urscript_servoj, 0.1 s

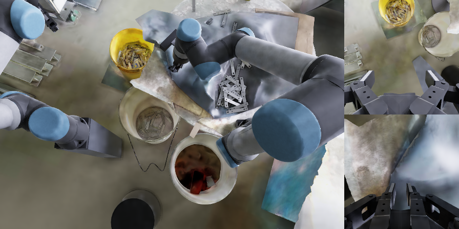R joints -150 -89 131 -136 -87 -19, 283 -65 99, 2 8 -100, 76 -65 -3, 19. L joints -204 -117 115 -90 -89 17, 337 400 330, 5 0 -100, -66 -75 -3, 85. Camera -157 -30 1033, 24 -1 -97, 1 -100 1
servoj([-2.6165, -1.5488, 2.2874, -2.3654, -1.5161, -0.3402]) # right
rq_move(197) # right
servoj([-3.5680, -2.0494, 2.0058, -1.5730, -1.5513, 0.2921]) # left
rq_move(0) # left

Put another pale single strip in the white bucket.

servoj([-2.8711, -1.6289, 2.4116, -2.4388, -1.4817, -0.3941]) # right
